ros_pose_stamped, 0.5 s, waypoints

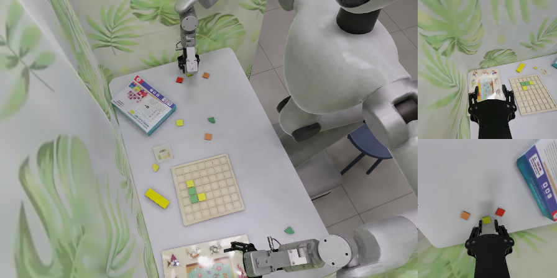R 302 -391 51, 8 7 -99, 99 -15 7, 36. L 428 379 243, 79 -14 -60, -17 -99 1, 71. Camera 482 351 985, -14 -39 -91, -94 34 0
right_pose: {position: {x: 0.3024, y: -0.3912, z: 0.0506}, orientation: {x: -0.758, y: -0.650, z: -0.051, w: 0.001}}
right_gripper: {position: 0.0362}
left_pose: {position: {x: 0.4282, y: 0.3788, z: 0.2428}, orientation: {x: 0.892, y: -0.075, z: 0.444, w: 0.042}}
left_gripper: {position: 0.0706}

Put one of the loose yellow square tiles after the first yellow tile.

right_pose: {position: {x: 0.2974, y: -0.3966, z: 0.0156}, orientation: {x: -0.711, y: -0.703, z: 0.000, w: 0.004}}
right_gripper: {position: 0.0347}
left_pose: {position: {x: 0.4282, y: 0.3781, z: 0.2422}, orientation: {x: 0.892, y: -0.075, z: 0.443, w: 0.043}}
